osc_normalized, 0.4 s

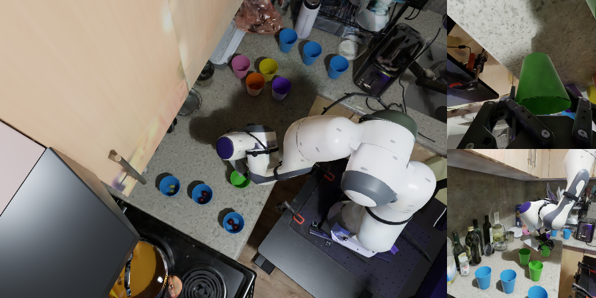R 414 -49 113, -16 -55 -82, 95 -32 3, 78. Camera 285 389 1424, 17 -22 -96, -79 -61 0

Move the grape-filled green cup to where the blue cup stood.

[0.004, 0.006, 0.178, -0.005, 0.002, -0.006, 0.13]
